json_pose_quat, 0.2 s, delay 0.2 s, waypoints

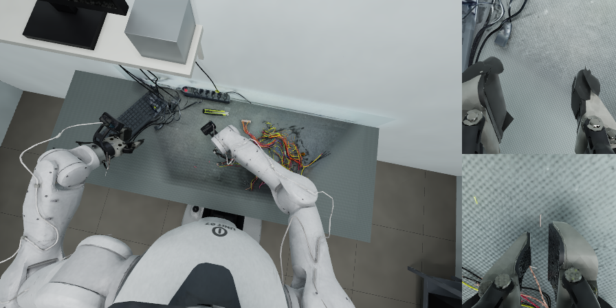R 419 78 33, 11 14 -98, 79 -62 0, 13. L 336 419 235, 62 -26 -74, -39 -92 0, 50. Camera 253 0 900, 14 3 -99, 20 -98 0
{"right": {"position": [0.419, 0.078, 0.033], "rotation": [0.041, -0.895, -0.436, -0.082], "gripper": 0.013}, "left": {"position": [0.336, 0.419, 0.235], "rotation": [0.071, 0.915, -0.183, 0.352], "gripper": 0.050}}

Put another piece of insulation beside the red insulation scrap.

{"right": {"position": [0.419, 0.079, 0.029], "rotation": [0.041, -0.895, -0.437, -0.082], "gripper": 0.014}, "left": {"position": [0.337, 0.419, 0.235], "rotation": [0.071, 0.915, -0.184, 0.353]}}
